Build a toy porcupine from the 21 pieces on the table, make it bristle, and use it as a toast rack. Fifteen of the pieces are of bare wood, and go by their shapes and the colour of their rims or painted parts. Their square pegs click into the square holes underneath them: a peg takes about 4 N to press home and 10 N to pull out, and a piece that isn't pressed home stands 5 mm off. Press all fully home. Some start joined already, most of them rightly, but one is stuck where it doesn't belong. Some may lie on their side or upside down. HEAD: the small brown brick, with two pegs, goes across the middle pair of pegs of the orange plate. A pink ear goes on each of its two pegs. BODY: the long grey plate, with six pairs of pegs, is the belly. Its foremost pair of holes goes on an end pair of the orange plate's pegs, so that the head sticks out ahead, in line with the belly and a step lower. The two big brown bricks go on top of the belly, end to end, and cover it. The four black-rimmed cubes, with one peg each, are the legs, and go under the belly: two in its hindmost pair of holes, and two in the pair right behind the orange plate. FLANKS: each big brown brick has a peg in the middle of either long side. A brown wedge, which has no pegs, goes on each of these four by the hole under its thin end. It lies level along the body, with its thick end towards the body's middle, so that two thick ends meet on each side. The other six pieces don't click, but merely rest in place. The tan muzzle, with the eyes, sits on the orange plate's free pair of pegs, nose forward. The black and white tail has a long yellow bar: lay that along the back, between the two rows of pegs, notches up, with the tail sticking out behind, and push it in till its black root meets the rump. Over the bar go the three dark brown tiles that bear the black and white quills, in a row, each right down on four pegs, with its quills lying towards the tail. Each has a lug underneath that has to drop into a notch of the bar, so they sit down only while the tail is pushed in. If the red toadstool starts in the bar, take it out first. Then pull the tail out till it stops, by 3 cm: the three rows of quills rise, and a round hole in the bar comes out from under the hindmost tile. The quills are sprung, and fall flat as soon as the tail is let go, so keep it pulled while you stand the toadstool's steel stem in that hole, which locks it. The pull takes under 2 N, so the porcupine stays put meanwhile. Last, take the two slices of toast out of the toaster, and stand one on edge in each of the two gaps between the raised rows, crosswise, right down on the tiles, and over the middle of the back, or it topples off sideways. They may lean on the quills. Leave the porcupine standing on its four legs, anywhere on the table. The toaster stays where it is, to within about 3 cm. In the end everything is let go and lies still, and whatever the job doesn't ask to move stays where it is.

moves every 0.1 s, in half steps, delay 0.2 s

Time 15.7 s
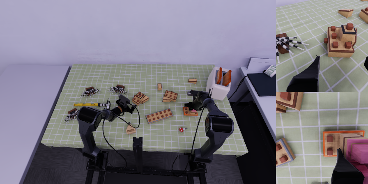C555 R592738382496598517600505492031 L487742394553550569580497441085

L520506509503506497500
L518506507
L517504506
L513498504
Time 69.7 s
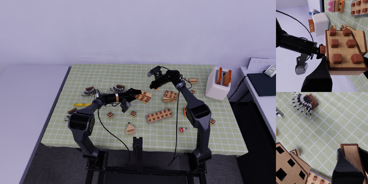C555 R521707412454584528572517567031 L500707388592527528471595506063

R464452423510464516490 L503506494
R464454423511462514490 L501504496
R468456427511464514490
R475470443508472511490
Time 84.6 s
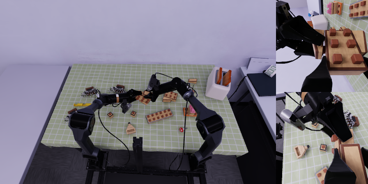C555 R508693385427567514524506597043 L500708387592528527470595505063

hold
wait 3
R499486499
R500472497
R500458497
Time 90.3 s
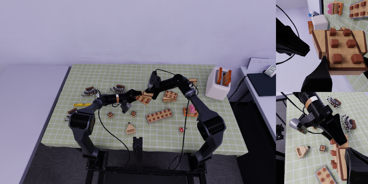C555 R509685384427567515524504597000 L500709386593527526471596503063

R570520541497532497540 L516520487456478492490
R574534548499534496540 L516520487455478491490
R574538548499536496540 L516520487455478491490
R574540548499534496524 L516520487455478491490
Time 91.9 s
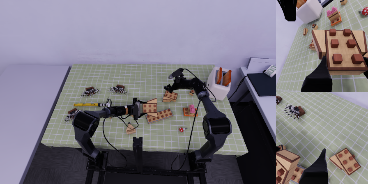C555 R550700409451570552578508562085 L512727370587540530503555417063

R574556545496532496500 L516538485452480494490
R574554545496532496500 L516540482453480492490
R573554543496532496500 L516542482453480492490
R574552545496532496500 L517542483453480492490
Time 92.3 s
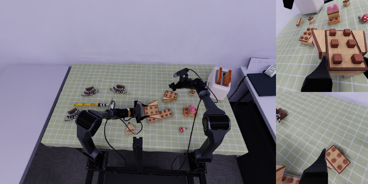C555 R563707417462571559588508546085 L515732367585544528516529406063

R573548546499530496500 L517546483453480492490
R573546549499530496500 L517550483453480492490
R573544549500530494500 L511534489469486494490
R573544549500530494500 L507516493483492497490
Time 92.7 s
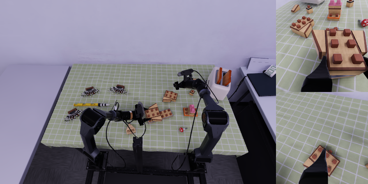C555 R572714422472573562594509532085 L518738364584547526526507404063

R573544549500530494500 L507500496494498497490
R573542549500530494500 L507496496
R571542548500530494500 L506496497
R571542548500530494500 L506494497
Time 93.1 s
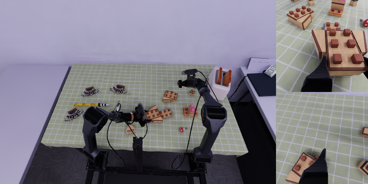C555 R583721429483575564598509516085 L518742363583549525531497405063

R570544549501530496500 L506494497
R569544550501528496500 L504496499
R548530535501518496500 L503496500
R542528532501516496500 L501496501
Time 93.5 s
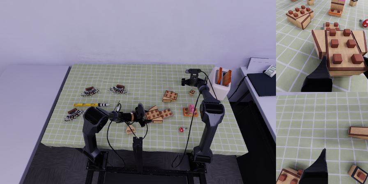C555 R594728437495576565600508499085 L519742363583549525531496405063

R541524530501516496500 L501496501
R539526532500516497500
R529522522500512497500
R524522516499508496500
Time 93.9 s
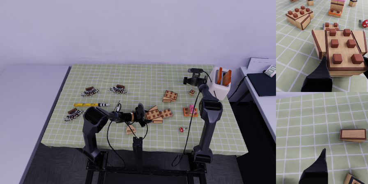C555 R601732441502576565599507488085 L519741363584549525530496405063

R520522514499506496500
R520522514499506496500
R518520513497506497500
R518518510497506497500
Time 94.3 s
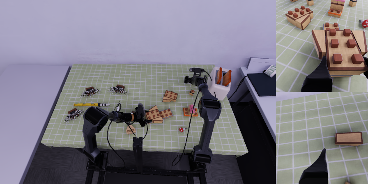C555 R604735444506576565598507482085 L519741363584549525530496405063

R515518510499506496500
R515518510499504496500
R515518510499504496500
R510514507
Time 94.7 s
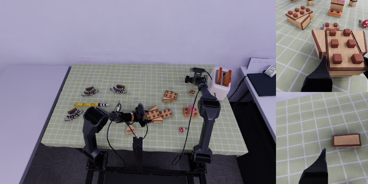C555 R607737446509577564597507478085 L519741363584549525530496405063

R506512503
R504510501
R504508501
R503508500
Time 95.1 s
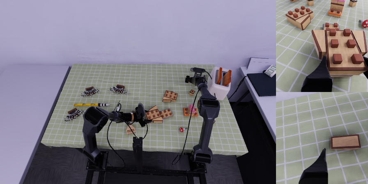C555 R608738447511577563597506476085 L519741363584549525530496405063

R503508500
R503508500
R501506501
hold
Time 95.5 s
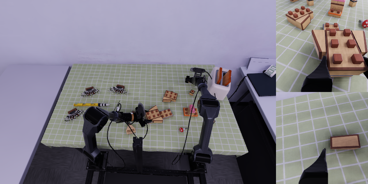C555 R608738447511577563597505476085 L519741363584549525530496405063

hold
hold
R500496503
hold
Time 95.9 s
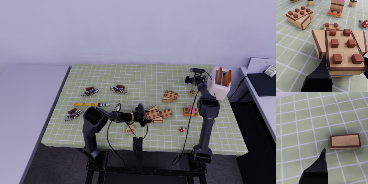C555 R608739447512577563597504477085 L519741363584549525530496405063

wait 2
R498504507501502501500 L500502506
R497512514501506501500 L501504510501500499490
R504528524501506501500 L500508508
R507540530 L499512504
R503534523 L497514503
R500524517 L497512503
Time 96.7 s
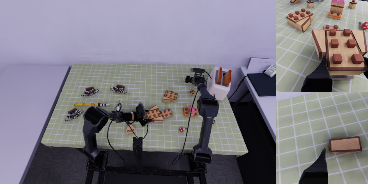C555 R609742450513576563596506473085 L520740363585547525530496405063

R500516514 L496512504
R500510514 L496514504
R498510510 L496516504
R499508504 L497516500
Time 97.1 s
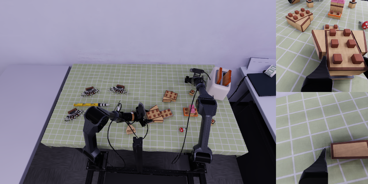C555 R610746453513576563596506473085 L520741363585547524530496405063

R497506500 L496514496
R497504497 L496514493
R497504497 L494516494
R497504497 L496518496
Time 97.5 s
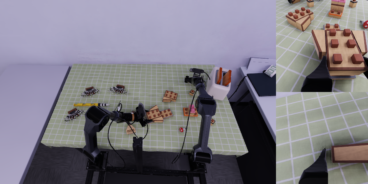C555 R610747454513576564596506473085 L520742364585547525530497405063

R497504497 L497518497
R497504497 L499516496
R497502497 L499512496
R497502497 L496512490
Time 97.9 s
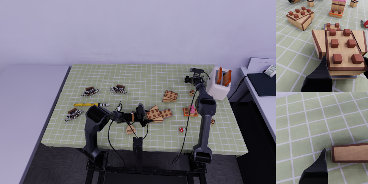C555 R610747454513576564596505474085 L520743364585547525530497405063

L493510484
L495512483
L495512483
L496514490
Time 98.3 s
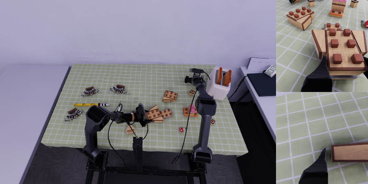C555 R610747454513576563596505474085 L520743364585547526531497405063

L496514499
R499500501500500500460 L496514499
R499500501500500500460 L496514499
R500500500500500500460 L496514496
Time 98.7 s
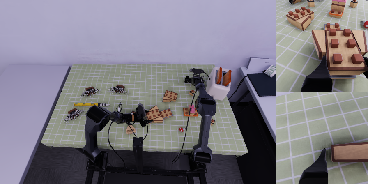C555 R610747454513577563596505474078 L520743364585546526531497405063

R500500500500500500460 L496514496
R499500501500500500460 L496514496
R499500501500500500460 L494512497
L494512497
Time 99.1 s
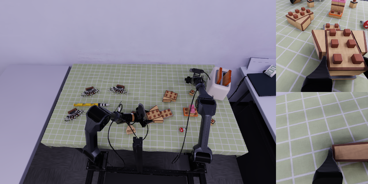C555 R610747453513577563596505474063 L520743364585546526531497405063

L494512497
L496510499
L496510499
L496510499
L496510499
L496510499
L496508499
L496508499
L496508499
L496508499
L496508499
L490506504
L484506507
L486504505
L491502503
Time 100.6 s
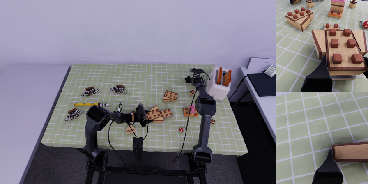C555 R610747454513577563596505474063 L520743364585546525529497405063

L493500510
L496492515
L497490514
L498490510
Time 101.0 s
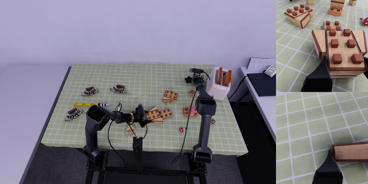C555 R610747454513577563596505474063 L519744364585548524529496404063

L503490500
L504490490
L504490490
L503490492
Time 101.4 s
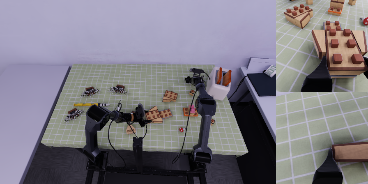C555 R610747454513577563596505474063 L519744364585548523529496404063

L501490501
L498492510
L500490508
L503490506
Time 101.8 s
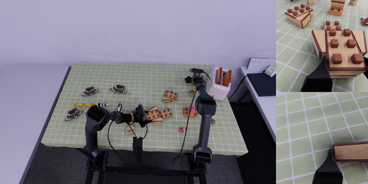C555 R610747454513577563596505474063 L519744364584548525530497405063

L506490497
L507490490
L506490486
L506490483
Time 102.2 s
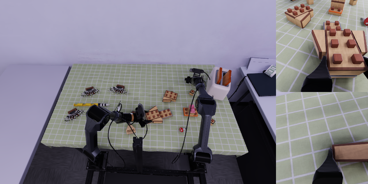C555 R610747454513577563596505474063 L519744364584548524530496405063

L504492490
L504494499
L503494503
L503494503
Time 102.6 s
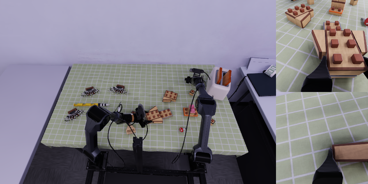C555 R610747454513577563596505474063 L519744363584548526531497405063

L503494503
L504494501
L504494501
L504494501
L504494501
L504494501
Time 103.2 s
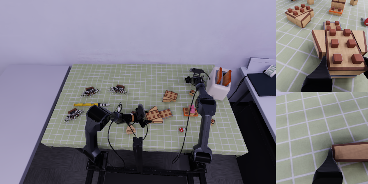C555 R610747454513577563596505474063 L519744363584548525531496405063

L503494500
L501494501
L501494501
L503496500
L501496501
L501496501
L503496500
L503496500
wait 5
R501486501 L500498500501500499515
R501474501 L500498500501500499515
R475466494501492499490 L492492497500500500512
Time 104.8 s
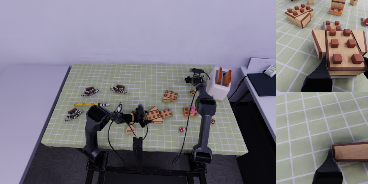C555 R610747454513577563596505473063 L519744363584548525530496405064

R448460489501484499490 L480488494
R430462482503480500490 L458476488
R415470479504476499490 L438468482
R414478478504476499490 L427464493503490509500
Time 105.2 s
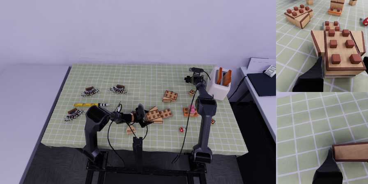C555 R607743452511577562597505477063 L518743363584548525530497405076

R417482478504476499490 L425462509508480514500
R418482476504476499490 L432470527512472521500
R418482476504478499490 L437478539517468526500
R418484476506478500490 L444484546518466527500
